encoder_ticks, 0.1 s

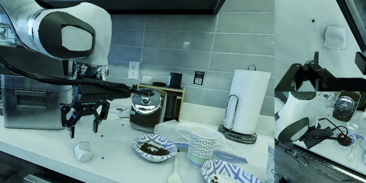R joints 2 7 3 -132 11 141 -76, 534 67 80, 4 13 -99, -95 31 0, 68. Camera 258 -278 300, 84 51 -18, 54 -84 10
2075,2123,2078,551,2176,3655,1182,68

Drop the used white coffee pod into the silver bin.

2075,2126,2077,553,2174,3654,1184,68
